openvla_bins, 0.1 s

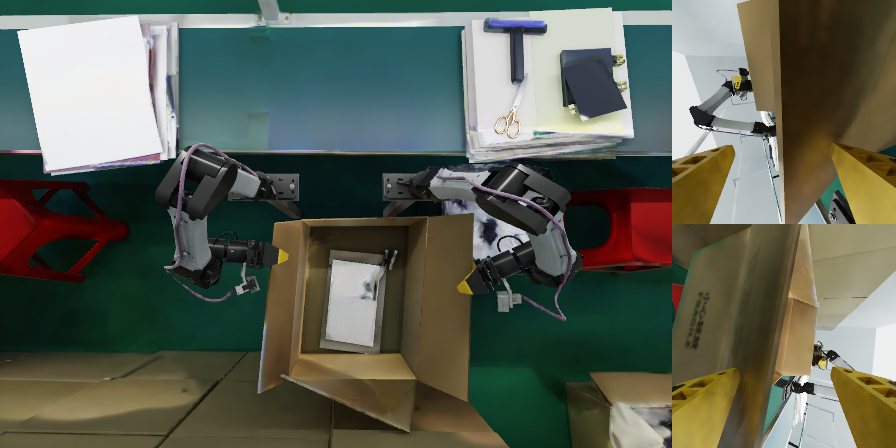R 320 149 873, -81 48 35, -36 7 -93, 91. L -145 84 900, 94 13 32, -33 7 94, 94. Camera 1021, -2 -8 -100

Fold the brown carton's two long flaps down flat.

116 127 127 128 127 136 246 139 129 130 128 132 120 255
